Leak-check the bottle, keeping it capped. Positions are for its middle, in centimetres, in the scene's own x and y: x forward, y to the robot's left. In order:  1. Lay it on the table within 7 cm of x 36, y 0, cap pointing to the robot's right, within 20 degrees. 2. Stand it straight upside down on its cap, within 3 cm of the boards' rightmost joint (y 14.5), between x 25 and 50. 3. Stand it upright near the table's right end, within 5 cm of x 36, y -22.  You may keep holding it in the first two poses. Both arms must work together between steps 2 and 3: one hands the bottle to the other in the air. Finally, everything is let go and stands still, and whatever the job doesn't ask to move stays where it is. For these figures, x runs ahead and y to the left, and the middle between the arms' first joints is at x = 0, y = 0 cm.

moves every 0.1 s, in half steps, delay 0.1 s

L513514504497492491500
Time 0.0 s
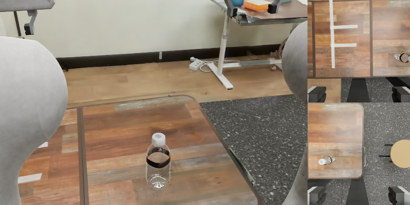C532 R553549416501600498598500522079e576462304 L431550389501600498598499520078e454462278

L529528509493482481500
L546546514489472470500
L556562517486464461500
L561574520483462459500
L561580522481460456500
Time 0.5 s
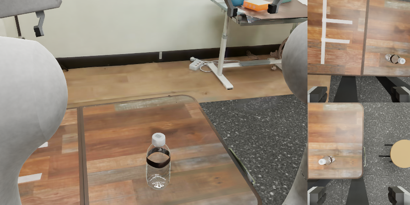C532 R553549416501600498598500522078e576462304 L438555390517598497593485533077e452460283

L559582522481460458500
L558582520481458458500
L558582518481458458500
L556582515481458458500
L555582513480460460500
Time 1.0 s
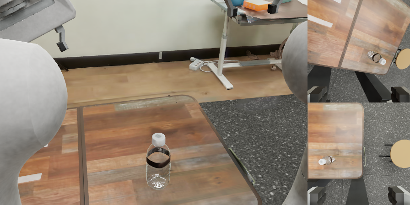C532 R553549416501600498598500522078e576462304 L449567393545589496575465556077e447456297

L553582513482460461500
L551584510482462461500
L547586508484464461500
L544588505484464461500
L542590505484464461500
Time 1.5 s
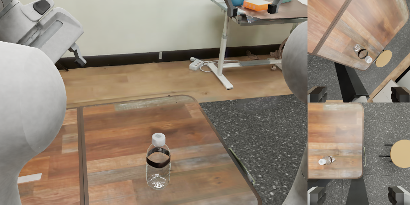C532 R553549416501600498598500522078e576462304 L459579395567574502547455576077e444456313

L540590503484464461500
L542590501484466461500
L541590499485466459500
L540590501485466459500
L538590502485466459500
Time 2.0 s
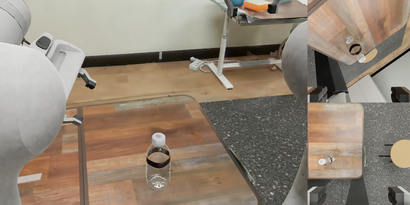C532 R553549416501600498598500522078e576462304 L467592393582556514516454588077e444459332

L534592506485464459500
L530592505486464459500
L528594505486462459500
L526596500486462459500
L527598498487462457500
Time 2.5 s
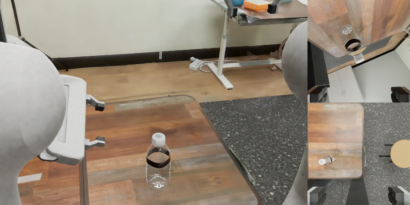C532 R553549416501600498598500522078e576462304 L474604392589536530484463592077e442470354

L527598496487462457500
L527600496489460458500
L525600494489460458500
L526600492489460458500
L526598492488460460500
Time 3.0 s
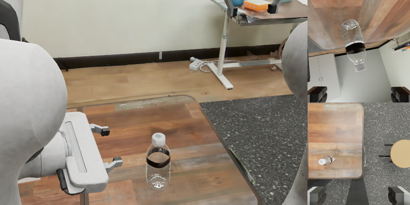C532 R553549416501600498598500522078e576462304 L479618390587516547456479587077e436490374

L523590494490462464500
L519576495493468470500
L517564497494472475500
L512554500495476479500
L510544502497478481500
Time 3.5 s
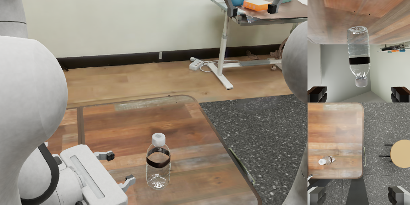C532 R553549416501600498598500522078e576462304 L483630388579505561440495580077e429510384

L508534503498482486500
L508530503500484490500
L508530503499488494500
L510530502501490496500
L510530502500490498500
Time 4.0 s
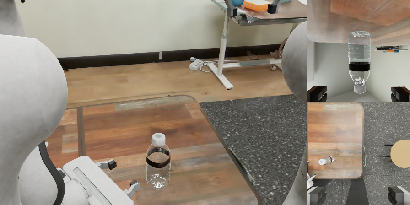C532 R553549416501600498598500522078e576462304 L484634388576501564436500576077e427519386

L510528502502490498500
L508524501502492498500
L506520501502492498500
L504516501502492498500
L502514502502492498500
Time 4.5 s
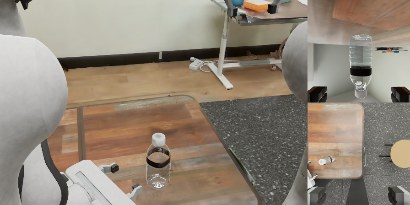C532 R553549416501600498598500522078e576462304 L485636387576501565435500576077e427522386

L502512502502492498500
L502512502502492498500
L502512500502492498500
L502512500502492498500
L502512500500492498500
L502512500500492500500
L502512502502492500500
L502512502502492500500
L502512500502494500500
L523510522500494498500
L543508544500494498500
L545508546500494498500
L556510554
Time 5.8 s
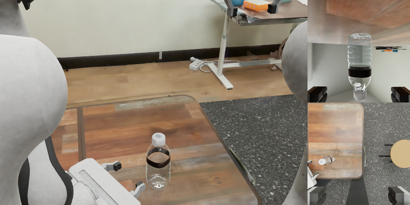C532 R553549416501600498598500522078e576462304 L489635391575499566434499575077e427522387

L554510554
L554510552
L540510539
L535510532
L530512527
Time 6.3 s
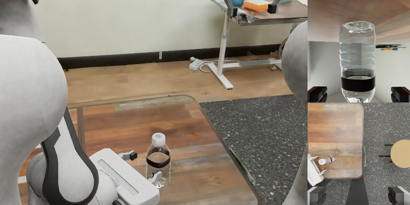C532 R553549416501600498598500522078e576462304 L497635399574498567433498574077e430522387

L530512527494498501500
L530510525
L525510520
L521510518
L520510515
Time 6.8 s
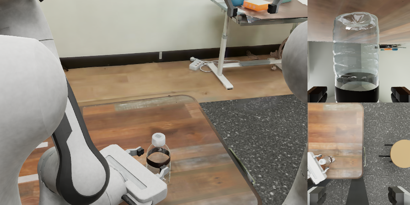C532 R553549416501600498598500522078e576462304 L501635403574499567433498574077e432521388

L519510517494500499500
L521510518494500499500
L520510515
L516510513494500499500
L513510508494500499500
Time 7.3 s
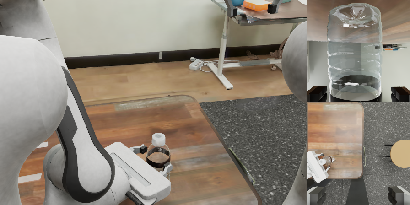C532 R553549416501600498598500522078e576462304 L503635405574499567433498574077e433521388

L509510506494498499500
L507510505494498499500
L508510503494498499500
L508510503494498499500
L508510503494498499500
L508510503494498499500
L508510503494500499500
L508510503494500499500
L508508503
L508508503
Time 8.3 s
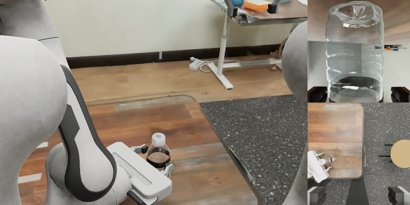C532 R553549416501600498598500522078e576462304 L503636405574499567433498574077e433521388

L506508503
L506508503
L506508503
L506508503
L506508503
L506506503
L504504503
L502504500
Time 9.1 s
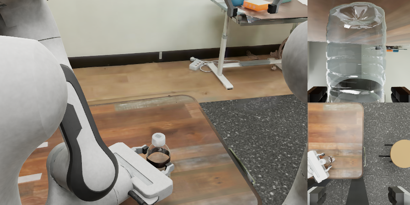C532 R553549416501600498598500522078e576462304 L504636406574500567433499574077e434521388

hold
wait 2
L500502500500498500494
L500502500500498500494
L500502500500498500489
L500502498500500500489
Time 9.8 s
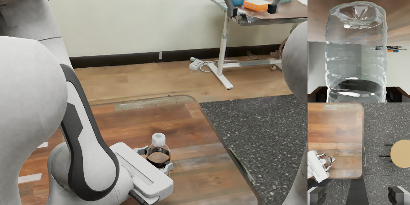C532 R553549416501600498598500522078e576462304 L504636406574500567433500574067e434521388

L500502498500500500489
L500502498500500500489
L500502498500500500494
L500502498500500500494
L498490498495504505494
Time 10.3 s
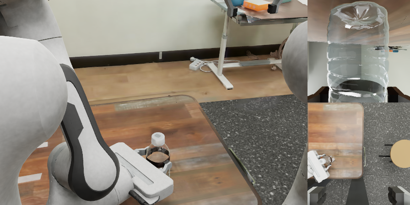C532 R553549416501600498598500522078e576462304 L504636406574500567433500574058e435520388

L498480498490508513504
L496470499482516523500
L492458499474522532500
L484450499469526539500
L476442496469526541500
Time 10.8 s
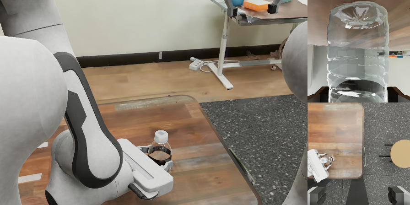C532 R553549416501600498598500522078e576462304 L505636407579515560439501580058e437512385

L470436497469526541500
L470432499471524540500
L467440503471524538500
L465448502473524538500
L463462502474524536500
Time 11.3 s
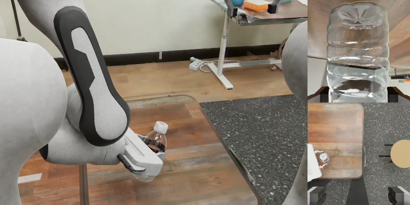C532 R553549416501600498598500522078e576462304 L500631410578547542450505587058e445493378

L461474506474524536500
L460488512474522536500
L461500514474522536500
L465508514475520538500
L467514513475520538500
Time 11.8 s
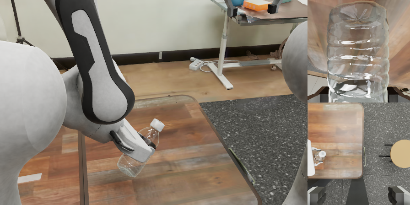C532 R553549416501600498598500522078e576462304 L495631411568570521459512591058e451486373

L472520512477520539500
L474526510477518539500
L474534510477518541500
L476540508477516541500
L476546508479516541500
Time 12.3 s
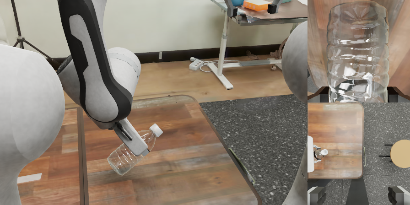C532 R553549416501600498598500522078e576462304 L491635412550587501465519592058e459488373

L479548507481516543500
L479548507481518543500
L479546505481518543500
L481544505483518544500
L483542503481518541500
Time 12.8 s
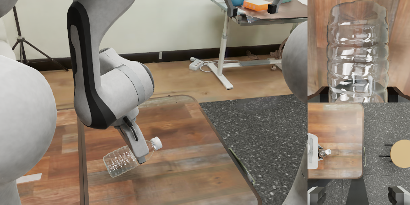C532 R553549416501600498598500522078e576462304 L489643413525596486467522592058e473493372

L483538503484516538500
L483534503485514532500
L481534505488512522500
L479532505492508513500
L479530505495506507500
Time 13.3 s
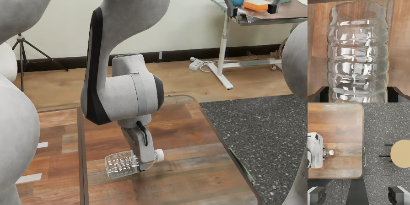C532 R553549416501600498598500522078e576462304 L490649413507597478469523592058e486499370

L477528502495504505500
L479518503495504503500
L481516505
L483514505
L483510505
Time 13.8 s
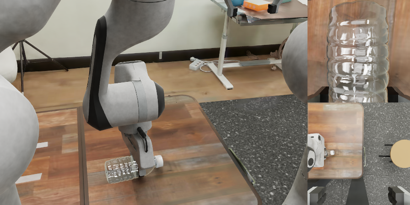C532 R553549416501600498598500522078e576462304 L489653412506597477470524592058e487502371

L483514505
L483520505
L483518505
L483518505
L483518505
L483518505
L483518505
L483518505
L483516503
L483516503
L483516503
L483516503
L483516503
L483516503
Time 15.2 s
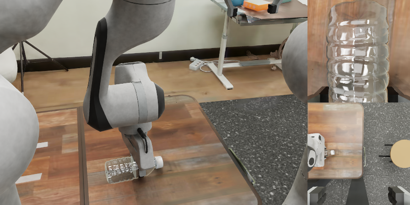C532 R553549416501600498598500522078e576462304 L489654413506597477470524592058e487503371

L484516501
L484516501
L486516500
L486516500
L486516500
L486516500
L486516500
L486516500
L486516500
L486516500
L486516500
L486516500
L486516500
L486516500
L486516500
L486516500
L486516500
L486516500
L486516500
L486516500
L484492499495500503500
L482468499493498503500
L480456497483488507500
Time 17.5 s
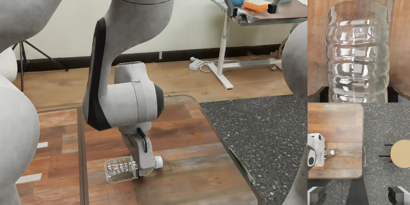C532 R553549416501600498598500522078e576462304 L489654413506597476470524592058e487503372

L479444494472478512500
L481434493463472514500
L487426492461468514500
L491424490461468514500
L490422488461466514500
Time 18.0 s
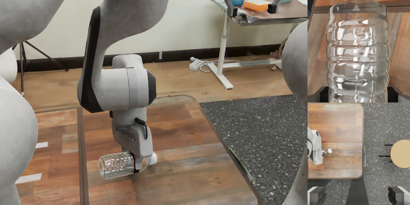C532 R553549416501600498598500522078e576462304 L485649413505590457453540579058e486503372

L486424486461466516500
L482424487459466515500
L478428486459466514500
L476432488459466514500
L469438489459466514500
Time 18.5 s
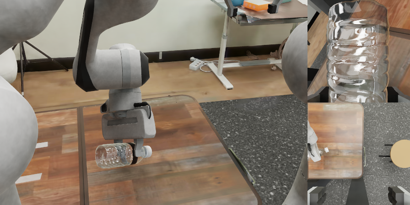C532 R553549416501600498598500522078e576462304 L483640411508578438433551555058e484503373

L465444490457464513500
L463452490457466515500
L463456490457466515500
L463460490457466515500
L463462490457466515500
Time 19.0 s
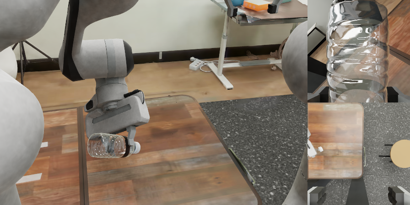C532 R553549416501600498598500522078e576462304 L477633409518561423420554524058e478505378

L463462492457466513500
L463464492455464513500
L464466494456464511500
L466470494458462511500
L468474497458460511500
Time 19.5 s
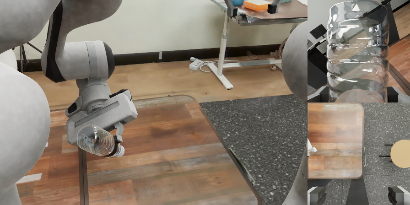C532 R553549416501600498598500522078e576462304 L469630407530543415412548493058e471512383

L468476497458460511500
L470478499458460511500
L470482499458460509500
L471486501458460509500
L471490501458460509500
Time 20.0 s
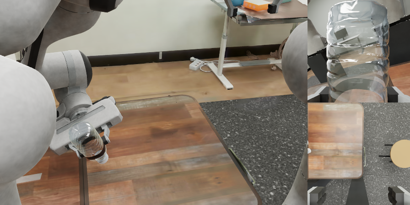C532 R553549416501600498598500522078e576462304 L461630404546525415413533463058e462521387

L475498504458460509500
L477502506458460509500
L482508509458460509500
L488510510458460509500
L494508513464466508500
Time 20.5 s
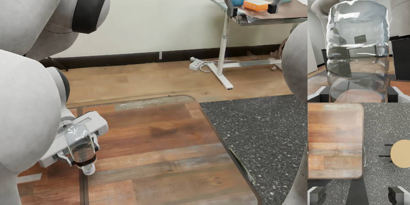C532 R553549416501600498598500522078e576462304 L456635403564509424423513437058e453531390

L500504514469470505500
L503500517480480501500
L507498519488486498500
L509494520494492497500
L509492520497494495500
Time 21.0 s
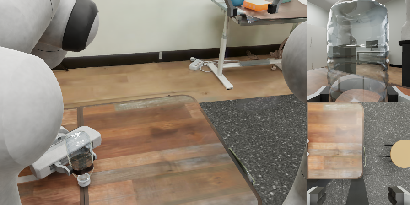C532 R553549416501600498598500522078e576462304 L455641402572504430430501428058e448538391

L509492520497494495500
L507496519499494496500
L507502517499494496500
L507508517501494496500
L507512517501494496500
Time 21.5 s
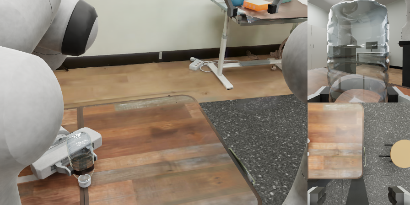C532 R553549416501600498598500522078e576462304 L455641402571502430430500429058e448540390

L508518515500494498500
L508518515502494498500
L508518515502494498500
L508518515504494501500
L508518513504494501500
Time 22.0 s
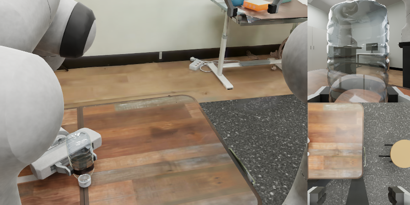C532 R553549416501600498598500522078e576462304 L455641403572500430430501428058e447540390

L508518513504494501500
L508518513504494501500
L508518513504494501500
L508518513504494501500
L508518513504494501500
L508518513504494501500
L508518513504494501500
L508518513504494501500
L508518513504494501500
L508518513504494501500
L508518513504494501500
L508518513504494501500
L508518513504494501500
L508518513504494501500
L508518513504494501500
L508518513504494501500
L508518513504494501500
L508518513504494501500
L508518513504494501500
L510496516508492499500
L512472516510492500500
L513456518525484496500
L517442521538478492500
R498524502496500512500 L521426522549474488500
R495546503494498523500 L525412518551470486500
R488574508490498539500 L534402516551470484500
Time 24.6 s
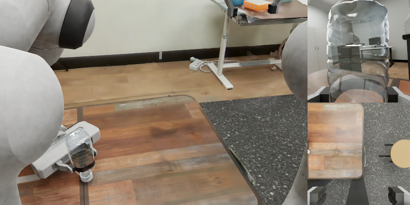C532 R553549416498600498598502521078e577461306 L456639406577509437437516424058e447534390

R484598512486496548500 L538398514552470482500
R475610516483496552500 L544402513554470483500
R472614522481496552500 L548406514554472483500
R467614525481496552500 L554414517554472483500
R465612529484496550500 L556420517554472483500
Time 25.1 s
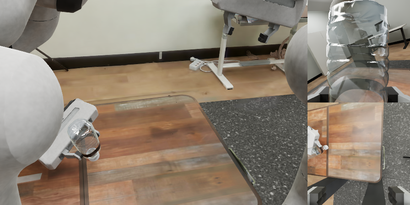C532 R549565416466593489591536522078e579458320 L460630411587518453450544425058e448518388

R465608531484496548500 L558426518554472483500
R464606537484494546500 L558430518554472483500
R463604540484494546500 L560434518554472483500
R461604542484494546500 L560436520553472485500
R458604544482494546500 L560438520553472485500
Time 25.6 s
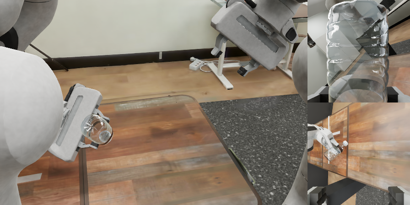C532 R542582418436575481572567518078e574457347 L469625417594521473466569436058e449509386

R456606543484492546500 L558440520553472485500
R452606543484492546500 L558444520553472485500
R453608541484494546500 L558446518554472483500
R449606538484494548500 L556448517554472483500
R445604536486496550500 L554450517554472483500
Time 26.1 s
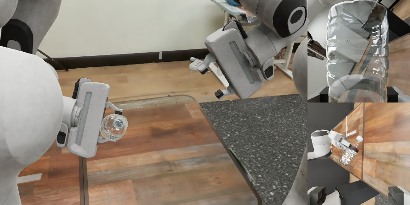C532 R532597422418550472549586512078e560468377 L480623422598518492481588457058e450505384

R440598533485496552500 L552450517553470485500
R438590530487498553500 L548452516549472486500
R453570525489498541500 L535452510538478488500
R456560521492500535500 L529452507534480491500
R458546519495500532500 L523454508532482491500
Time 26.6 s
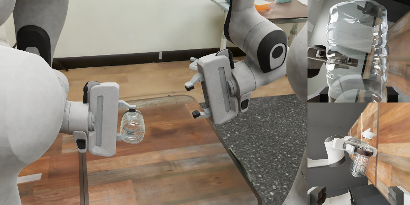C532 R523610424409523466523597505078e555486398 L489622426599510508492597478058e450504384

R459536517495500530500 L521456508530482493500
R463530516496500526500 L520458503528484492500
R473526514497502520500 L514460500521486493500
R478524513499504518500 L512462500519488495500
R480520511499504516500 L510462500517488495500
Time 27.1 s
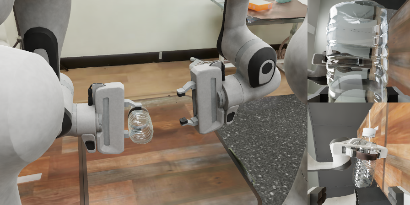C532 R516614425407511464511599502078e555495404 L492621427599505514496599490058e450505384

R480518509499504516500 L510464500517488495500
R480518509497504518500 L510464500515488494500
R478520509497504518500 L511464498515488492500
R482520509497504516500 L509466497515488494500
R486520510500504512500 L505466497513490494500
